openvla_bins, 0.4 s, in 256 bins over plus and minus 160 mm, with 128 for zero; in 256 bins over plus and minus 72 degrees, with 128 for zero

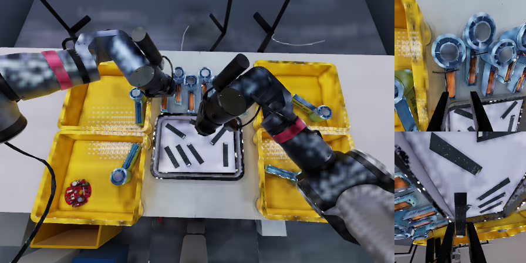R 6 -30 562, -43 26 86, -20 91 -37, 19. L -124 -147 611, 16 11 98, 99 -3 -15, 33. Camera 622, 0 -28 -96

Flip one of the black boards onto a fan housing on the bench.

125 111 83 91 95 183 0 158 166 56 127 193 109 180
